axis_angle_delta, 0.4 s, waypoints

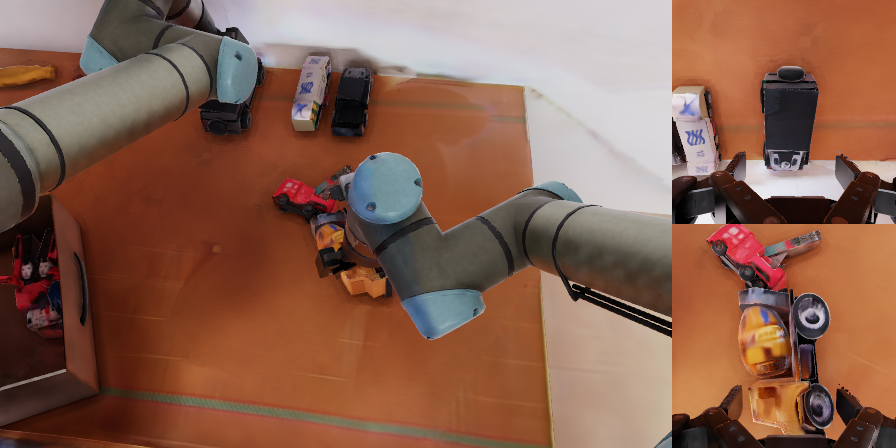R 409 -2 64, 23 9 -97, 34 -94 0, 88. L 762 266 155, 39 -3 -92, 11 99 1, 86. Camera -7 -16 856, 52 7 -85, 4 -100 -5

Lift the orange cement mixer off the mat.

right position: 0.5 0.2 -2.4; rotation: -0.33 0.93 0.18 0.1
left position: 0.0 0.0 0.0; rotation: -0.25 -0.95 -0.17 0.1; gripper: 8.5
